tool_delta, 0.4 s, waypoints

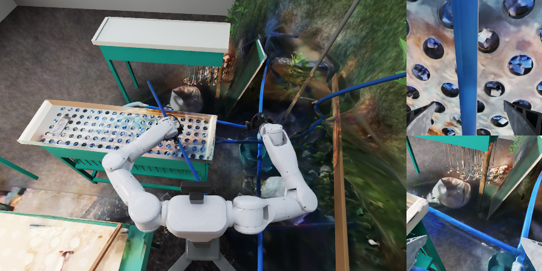R 277 1043 727, -18 60 78, 97 -2 24, 82. L -206 1181 713, 1 93 36, -88 18 -45, 61. Camera 1279, -1 86 52, 100 2 0

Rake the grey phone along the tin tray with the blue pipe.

L500496520500500501490
